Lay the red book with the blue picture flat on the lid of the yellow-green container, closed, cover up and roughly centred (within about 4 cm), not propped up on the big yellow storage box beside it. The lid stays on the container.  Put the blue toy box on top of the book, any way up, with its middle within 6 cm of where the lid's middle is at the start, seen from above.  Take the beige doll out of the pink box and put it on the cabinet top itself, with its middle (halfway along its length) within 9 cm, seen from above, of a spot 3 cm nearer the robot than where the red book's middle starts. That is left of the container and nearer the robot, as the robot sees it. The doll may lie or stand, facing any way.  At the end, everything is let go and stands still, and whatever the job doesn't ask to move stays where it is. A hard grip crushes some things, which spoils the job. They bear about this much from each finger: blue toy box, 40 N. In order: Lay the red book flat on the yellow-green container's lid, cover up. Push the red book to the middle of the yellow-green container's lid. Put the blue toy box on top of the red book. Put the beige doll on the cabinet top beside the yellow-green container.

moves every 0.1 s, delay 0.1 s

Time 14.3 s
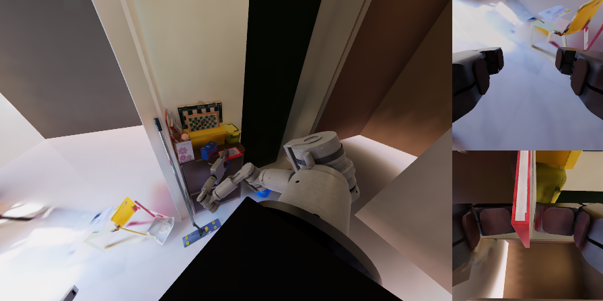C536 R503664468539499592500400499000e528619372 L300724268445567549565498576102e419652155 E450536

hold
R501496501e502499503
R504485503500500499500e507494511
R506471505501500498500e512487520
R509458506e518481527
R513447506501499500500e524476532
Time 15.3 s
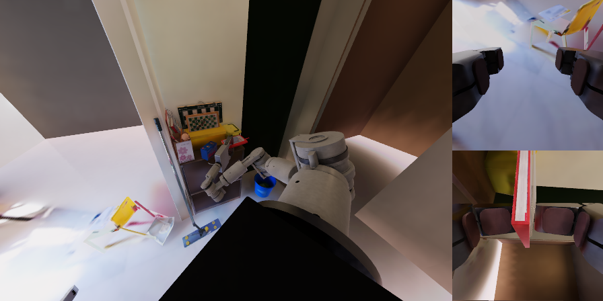C536 R512631470538497592497400498000e543606389 L300724268445567549565498576102e419652155 E450536

R512473500e512489509
R505490500e505496503
hold
hold
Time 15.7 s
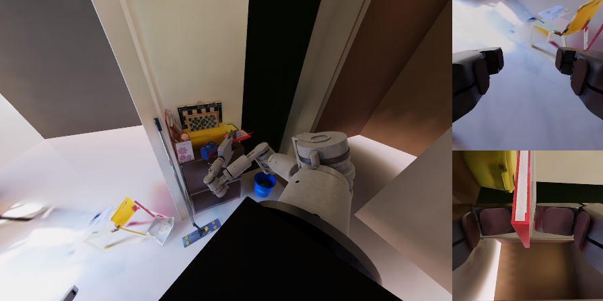C536 R517622470538496592497400497000e549601393 L300724268445567549565498576102e419652155 E450536

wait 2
R500500506500497501500
R499500512501494501500
R501500514501494500500
R502500509500496500500e519505500
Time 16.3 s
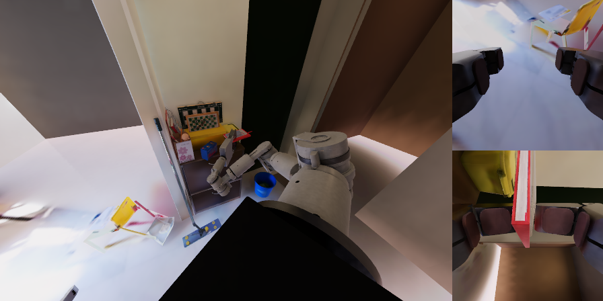C536 R516621473533496594499400496000e553600394 L300724268445567549565498576102e419652155 E450536

R502500509500496500500e521507499
R501502512500494500500
R502501514500494500500
R503500509500496500500
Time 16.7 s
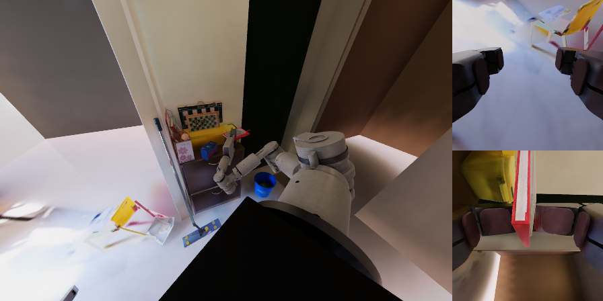C536 R516621479524496597499400496000e563600395 L300724268445567549565498576102e419652155 E450536

R502500509501496500500
R500500512501494500500e525501499
R502500514500494500500e530500498
R502500509500496500500
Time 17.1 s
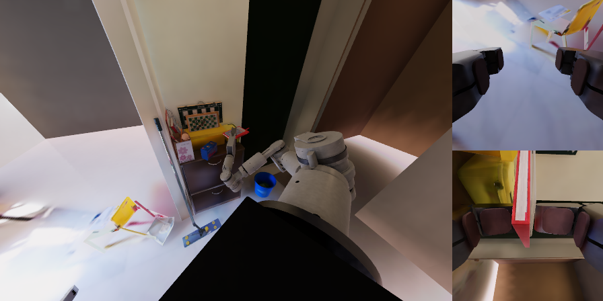C536 R516621483517495598500400495000e571599395 L300724268445567549565498576102e419652155 E450536

R502500509500496500500
R501500512500494500500
R502500514501494500500
R502500509501496500500
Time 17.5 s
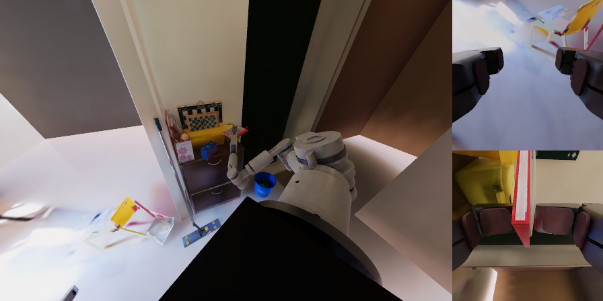C536 R516621487509495599500400495000e580596395 L300724268445567549565498576102e419652155 E450536

R502501509500496500500e521499496
R501501513500494500500e527496495
R503501514500493500500
R505500514500493500500
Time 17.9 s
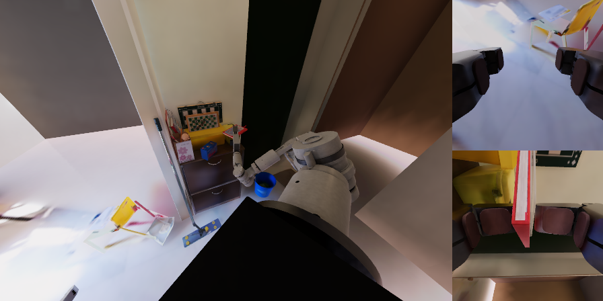C536 R516622492500494600500400494000e590594394 L300724268445567549565498576102e419652155 E450536

R504500514501493500500
R504501512501494500500
R504501512500492500500
R504501513499490499500
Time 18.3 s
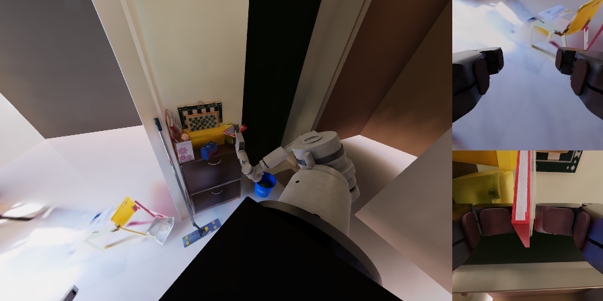C536 R516622497488494599502400494000e600588392 L300724268445567549565498576102e419652155 E450536

R506502513499490499500
R507501513500490499500
R507502513500489499500
R508501512500489499500
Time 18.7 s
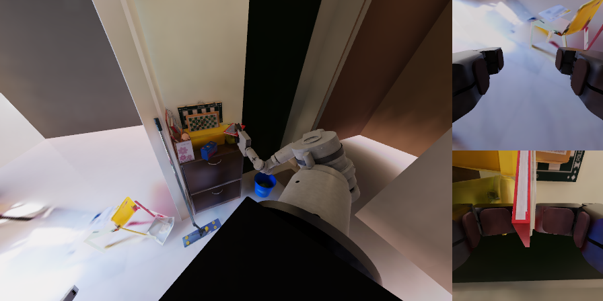C536 R517623502471495596502400495000e613579387 L300724268445567549565498576102e419652155 E450536

R507503511499490499500
R507502512500490499500
R507501511500490499500
R505502509500489499500
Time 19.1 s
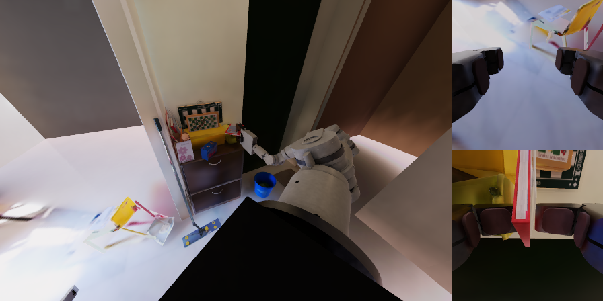C536 R518625506455497589502400497000e622572383 L300724268445567549565498576102e419652155 E450536

R505499507501494499500
R505501507500495499500
R502502506499492500500
R504501507500494499500
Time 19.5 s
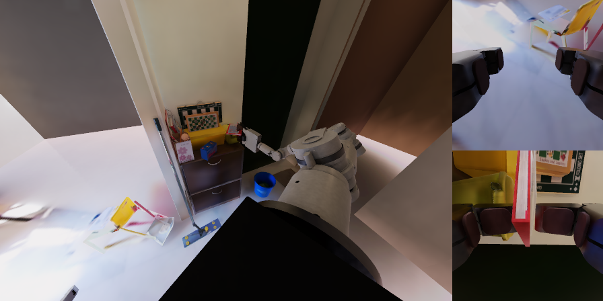C536 R520626509443498582501400498000e625569381 L300724268445567549565498576102e419652155 E450536

R503501506500494499500
R503501505499493500500
R504501506499494500500
R502500505500497500500
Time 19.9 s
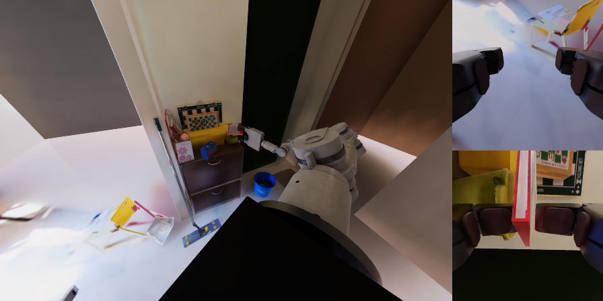C536 R521627511436499577501400500000e625568380 L300724268445567549565498576102e419652155 E450536

R502500504500496500500
R501502503499494500500
R501502504500494499500
R501502504500495500500
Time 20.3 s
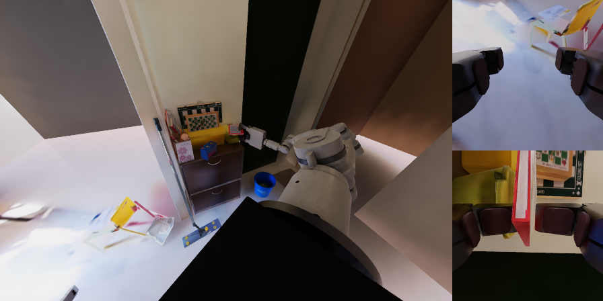C536 R522627513430500571500400501000e624569381 L300724268445567549565498576102e419652155 E450536

R501501503
R501501502500498500500
R501501501499496500500
R501502502499496499500
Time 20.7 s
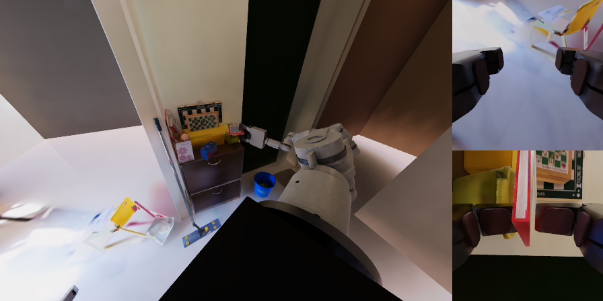C536 R522628513427500568501400501000e622570382 L300724268445567549565498576102e419652155 E450536

R501502503500496499500
R500501502500496500500
R501502503499497500500
R500501502499497500500
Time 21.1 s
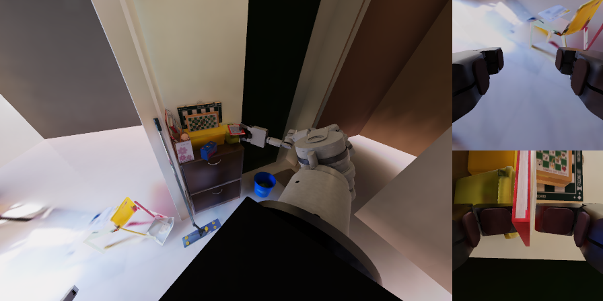C536 R522628514423502563500400503000e619572384 L300724268445567549565498576102e419652155 E450536

R501501502500497500500
R501502502500497500500
R500502502499496500500
R500502502499496500500
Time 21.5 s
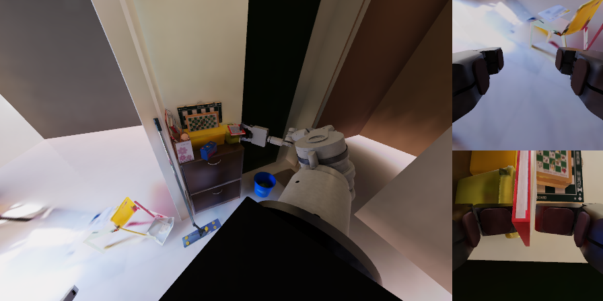C536 R523629515420502560500400503000e617574386 L300724268445567549565498576102e419652155 E450536

R501502504500497500500e491513503
R499502502e493512501
R500503500
hold
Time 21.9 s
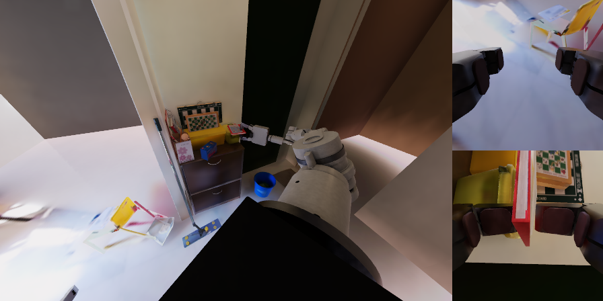C536 R523629516418502557500400503000e613578388 L300724268445567549565498576102e419652155 E450536

hold
hold
R499502502
R498502505
R498503505
